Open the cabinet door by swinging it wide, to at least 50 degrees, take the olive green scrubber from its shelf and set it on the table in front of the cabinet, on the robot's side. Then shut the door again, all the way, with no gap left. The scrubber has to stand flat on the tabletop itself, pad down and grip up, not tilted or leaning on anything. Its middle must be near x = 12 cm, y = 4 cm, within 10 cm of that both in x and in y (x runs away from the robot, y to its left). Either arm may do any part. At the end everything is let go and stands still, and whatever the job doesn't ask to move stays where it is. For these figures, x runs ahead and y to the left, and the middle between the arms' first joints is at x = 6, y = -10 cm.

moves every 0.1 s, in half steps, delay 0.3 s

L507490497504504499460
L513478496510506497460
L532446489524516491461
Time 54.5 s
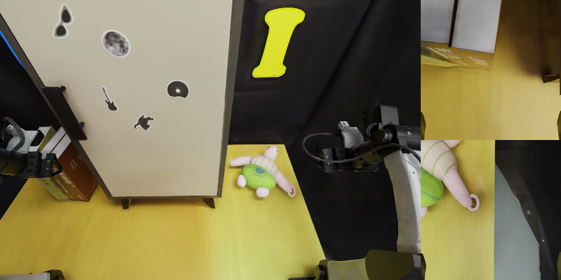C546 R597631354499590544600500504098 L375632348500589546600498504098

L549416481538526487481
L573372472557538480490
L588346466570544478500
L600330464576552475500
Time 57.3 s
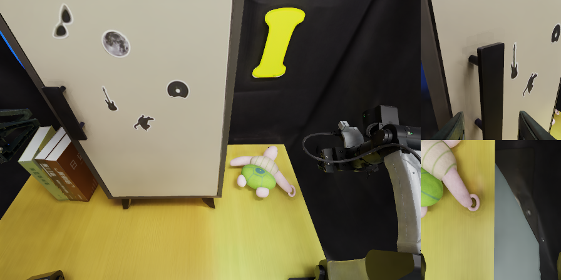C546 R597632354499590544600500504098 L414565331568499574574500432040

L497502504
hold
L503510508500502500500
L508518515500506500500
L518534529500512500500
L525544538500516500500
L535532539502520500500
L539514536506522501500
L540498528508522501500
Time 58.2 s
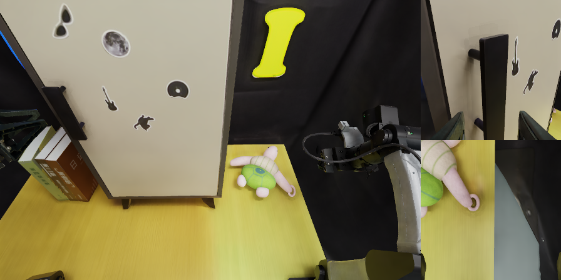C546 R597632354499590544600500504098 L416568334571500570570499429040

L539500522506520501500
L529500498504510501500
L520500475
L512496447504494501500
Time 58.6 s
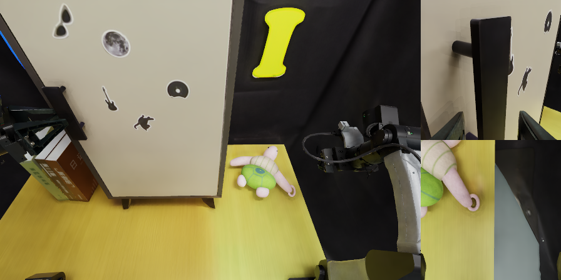C546 R597632354499590544600500504098 L422572340579500561561499421040

L510498433502490500500
L514504417500484500495
L520506402500486500495
L521508408498488500494
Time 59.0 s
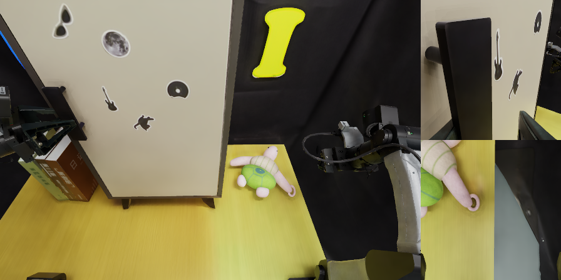C546 R597632354499590544600500504098 L426571339582500558558500418040

L513512425496488501500
L502514458496480501494
L496520485493472505495
L491518493495470505500
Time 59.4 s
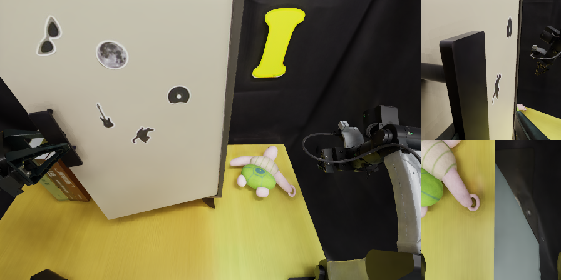C546 R597632354499590544600500504098 L432569318583497556556502417034

L485512494497468504500
L485506492500468502500
L490504486500472502500
L506504475500474502492
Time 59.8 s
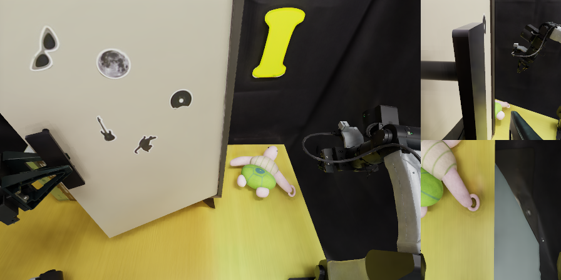C546 R597632354499590544600500504098 L438571308585499553553500415028

L521504467500474502492
L549502453500474500495
L567502443500474500500
L581502441500470498500
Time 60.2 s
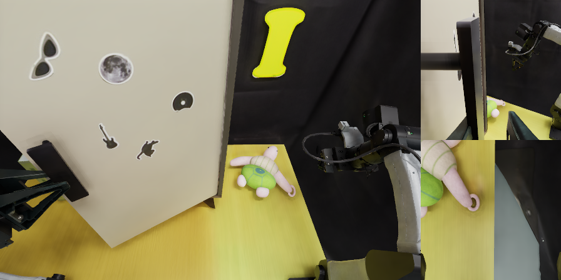C546 R597632354499590544600500504098 L441571299585499553553499415023

L592502439500468498500
L589498446499468496500
L584494452499470496500
L565494467499474496500
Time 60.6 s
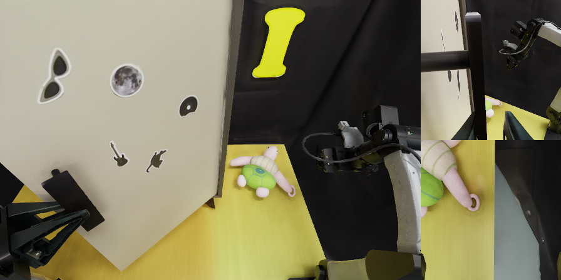C546 R597632354499590544600500504098 L452572289582500558558501418020

L550492477499478496500
L525488492497482495500
L514488498498486498500
L501492504500490500500
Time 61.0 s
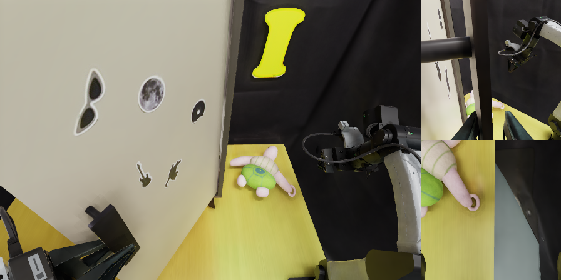C546 R597632354499590544600500504098 L471574278572500569569502428020

L497498506500494500500
L495500505
L495500505
L495502503
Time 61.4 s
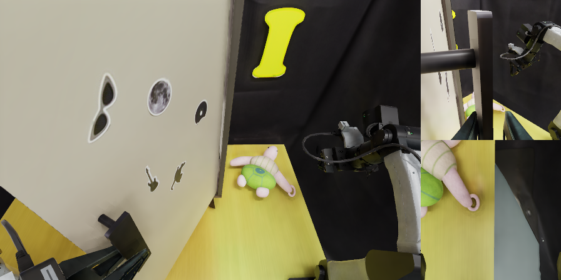C546 R597632354499590544600500504098 L475572276568500573573500432020

L495502503
L497502504
L497502504
hold
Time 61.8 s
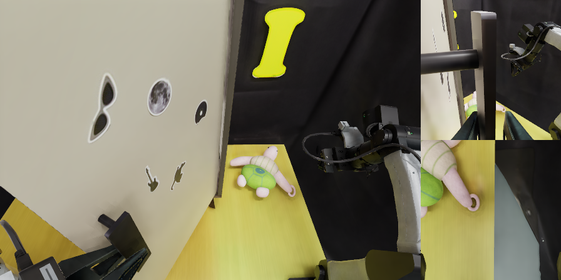C546 R597632354499590544600500504098 L474572276568500573573499432020

L491502493502504502500
L484502484502510502500
L467502463502522502500
L452502444502532502500
L435502446502542502500
L428502455502548502500
L417508488504554503500
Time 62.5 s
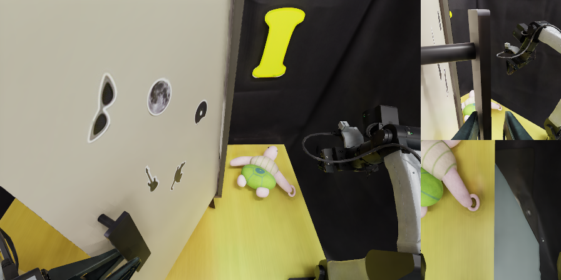C546 R597632354499590544600500504098 L473572274570500571571499430020

L411512511504560503500
L418518535504558503500
L429520544506556503500
L474532553509534505500
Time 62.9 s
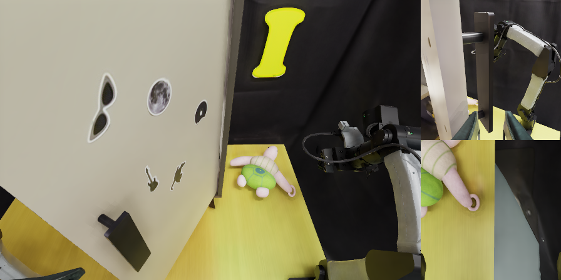C546 R597632354499590544600500504098 L460571266585499552552498415020

L514542559511514510500
L542552559512498514500
L550556558508496515500
L527556575498484516500
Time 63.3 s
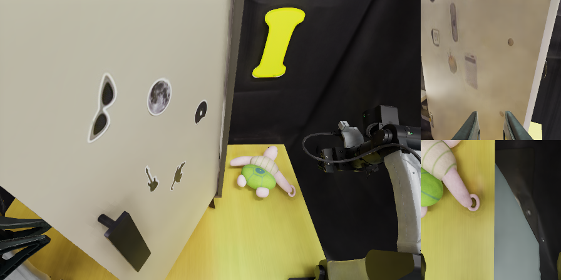C546 R597632354499590544600500504098 L444571283593496536535492407020

L505552592490470513500
L484552599484454514500
L475560605481442517500
L470564607479436519500
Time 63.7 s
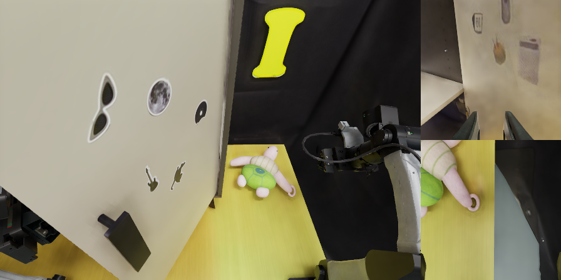C546 R597632354499590544600500504098 L447579299585501553553499415020

L461560614479430519500
L457544599482438514500
L456532582487446508500
L464518555491462505500
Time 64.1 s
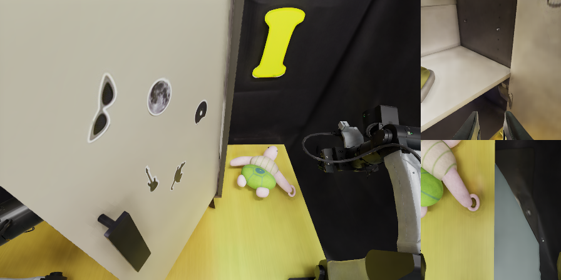C546 R597632354499590544600500504098 L444586314568511573573498432020

L474512539494472501500
L481500519496484497500
L486494510499490496500
L491492505
